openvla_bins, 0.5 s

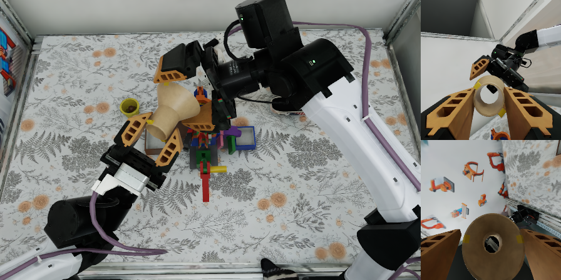R -58 -66 544, -92 28 27, 39 62 68, 92. L -79 -22 521, 53 -82 -20, 85 53 7, 40. Camera 845, -1 -42 -91

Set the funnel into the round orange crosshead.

129 128 133 126 128 126 255 128 128 128 128 128 128 76
